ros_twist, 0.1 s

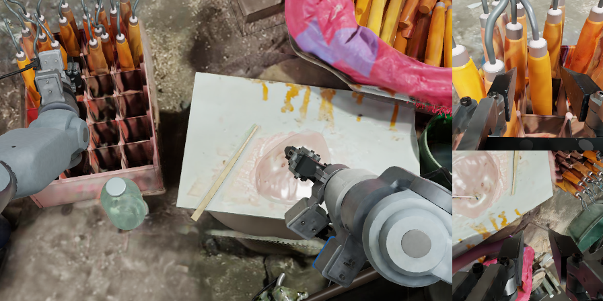R 481 -20 450, 59 41 -70, 8 83 55, 25. L 740 513 186, 81 41 -43, 43 -90 -4, 43. Camera 107 9 1203, 43 9 -90, 20 -98 0

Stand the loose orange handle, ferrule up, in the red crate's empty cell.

right_twist: {linear: {x: 0.000, y: 0.000, z: 0.000}, angular: {x: 0.00, y: 0.00, z: 0.00}}
right_gripper: {position: 0.026}
left_twist: {linear: {x: -0.145, y: -0.082, z: 0.116}, angular: {x: -0.08, y: -0.02, z: -0.01}}
left_gripper: {position: 0.044}
